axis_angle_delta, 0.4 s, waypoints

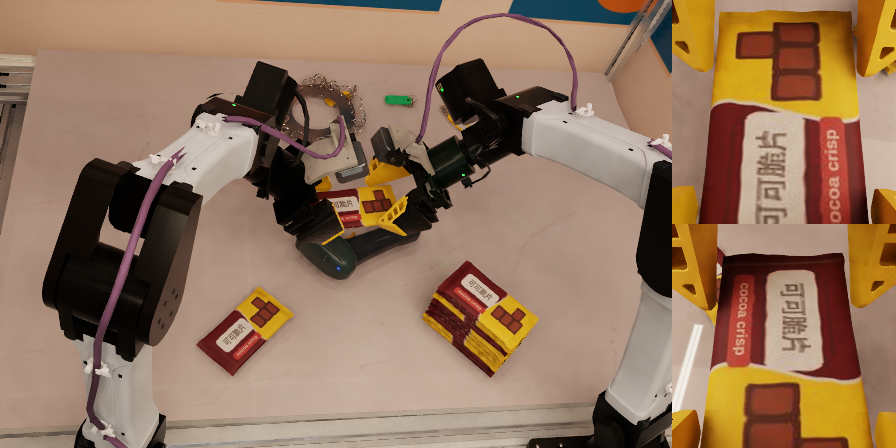R 331 -21 151, -9 76 -64, 99 10 -2, 66. L 322 48 149, 6 -71 -70, -99 -12 3, 66. Camera -239 205 887, 58 -18 -80, -10 -98 14

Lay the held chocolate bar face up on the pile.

right gripper: 2.5
left position: 0.0 0.2 0.1; gripper: 9.3
